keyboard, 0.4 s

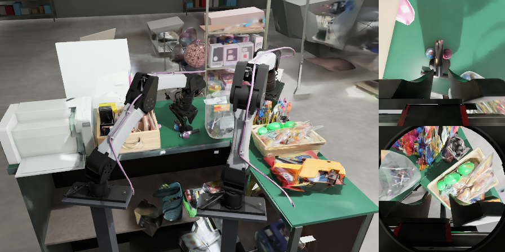R 309 578 1156, 22 87 43, 89 0 -46, 51. L -16 727 1287, -19 90 40, 71 -16 68, 40. Camera 771, 0 50 87, 100 0 0

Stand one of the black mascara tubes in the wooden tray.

L> f11
